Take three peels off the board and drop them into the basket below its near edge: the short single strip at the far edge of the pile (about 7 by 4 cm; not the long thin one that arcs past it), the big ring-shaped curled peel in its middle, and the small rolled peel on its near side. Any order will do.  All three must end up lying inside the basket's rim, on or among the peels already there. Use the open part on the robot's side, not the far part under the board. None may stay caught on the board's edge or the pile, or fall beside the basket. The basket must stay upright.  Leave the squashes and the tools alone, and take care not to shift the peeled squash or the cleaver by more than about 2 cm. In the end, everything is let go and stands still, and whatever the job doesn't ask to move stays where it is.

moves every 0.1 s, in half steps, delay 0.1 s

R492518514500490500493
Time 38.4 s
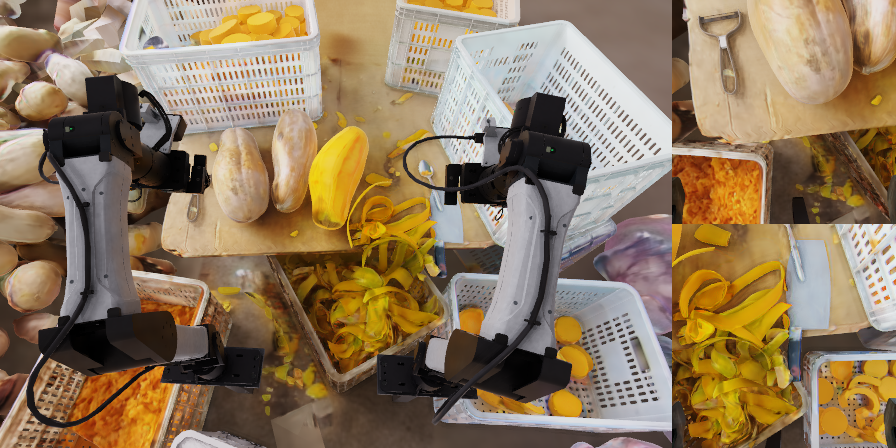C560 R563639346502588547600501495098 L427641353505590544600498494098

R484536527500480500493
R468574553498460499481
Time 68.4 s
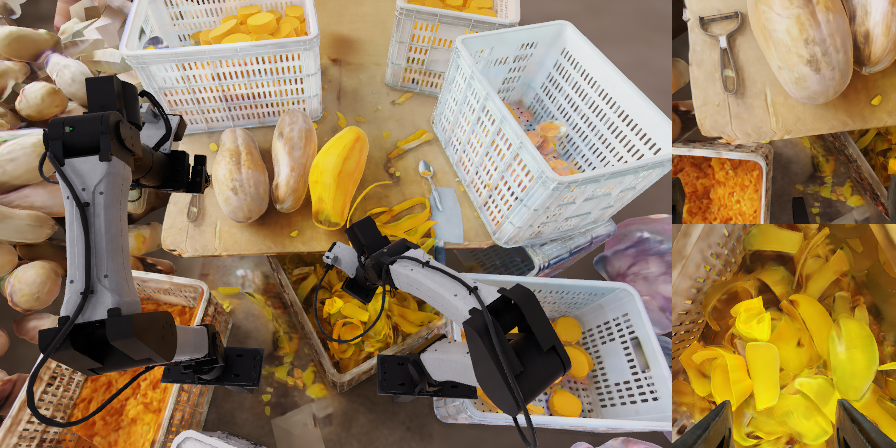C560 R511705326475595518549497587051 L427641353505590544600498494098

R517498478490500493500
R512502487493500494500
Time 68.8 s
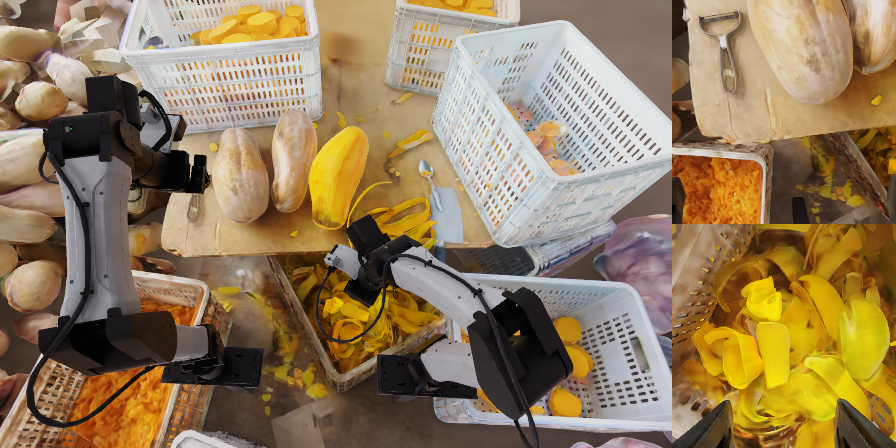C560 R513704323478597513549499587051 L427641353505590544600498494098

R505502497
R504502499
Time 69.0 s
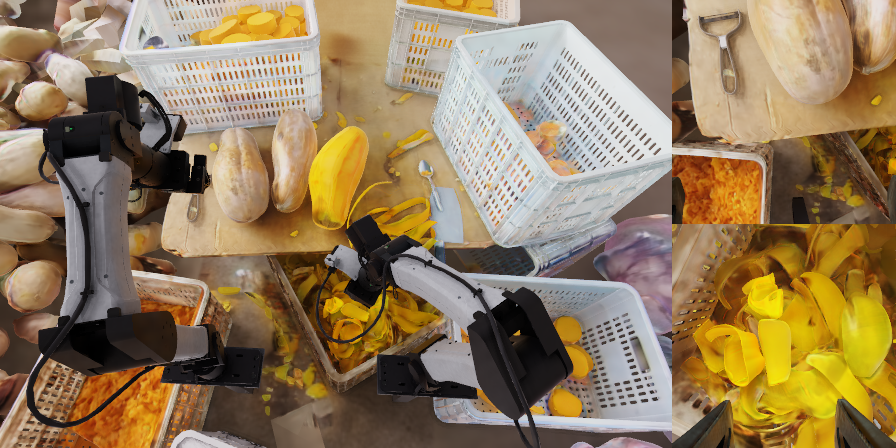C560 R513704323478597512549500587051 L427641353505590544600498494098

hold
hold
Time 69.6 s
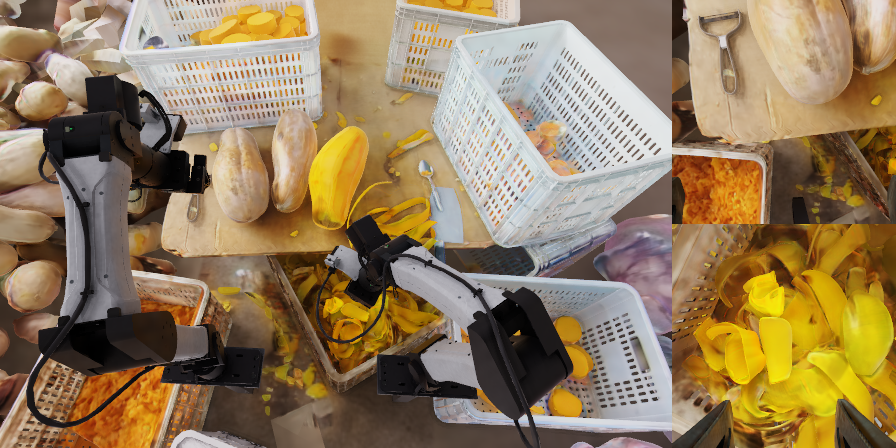C560 R513704323478597512549500587051 L427641353505590544600498494098

hold
hold
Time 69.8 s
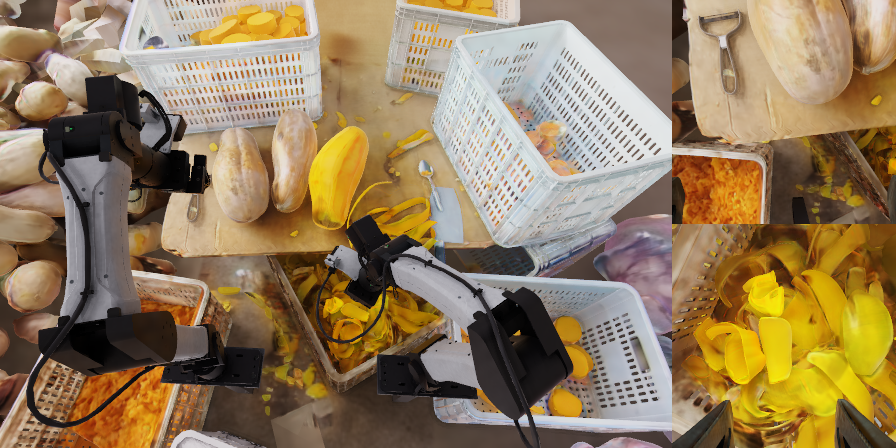C560 R513704323479597512549500587051 L427641353505590544600498494098

hold
hold
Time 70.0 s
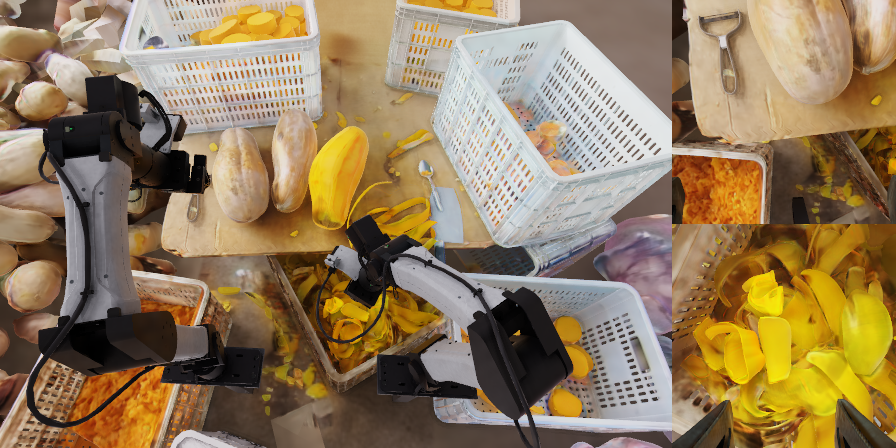C560 R513704323479597512549500587051 L427641353505590544600498494098

hold
hold
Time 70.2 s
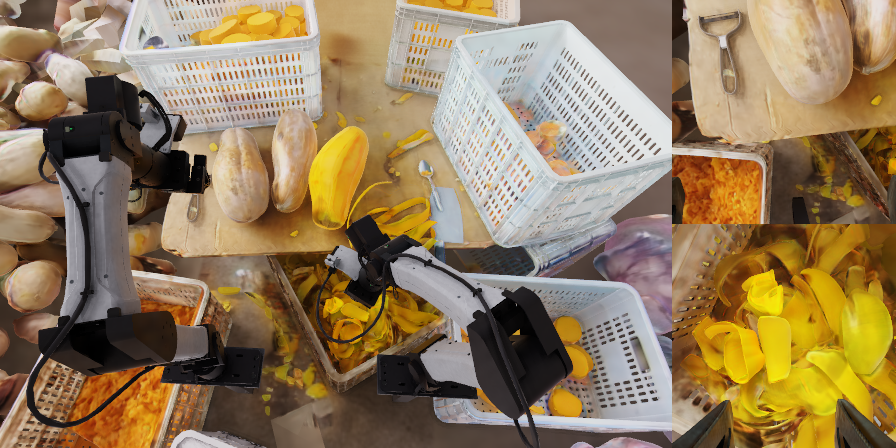C560 R514705323479597512549500587051 L427641353505590544600498494098

hold
hold
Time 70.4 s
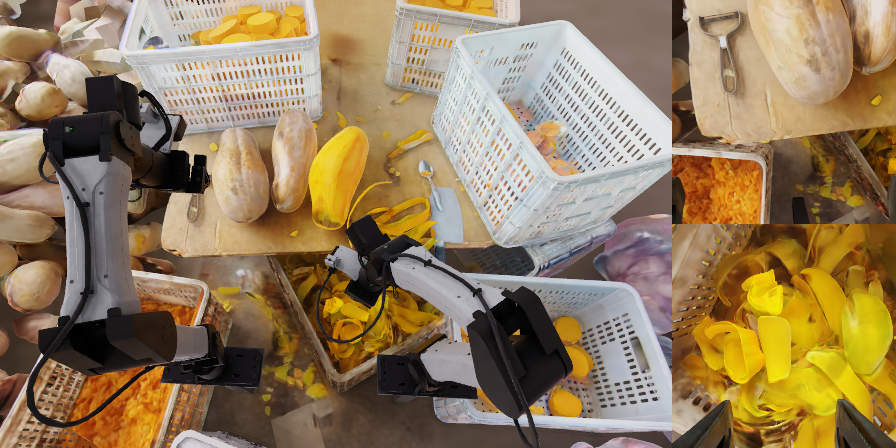C560 R514705323479597512549500587051 L427641353505590544600498494098

done
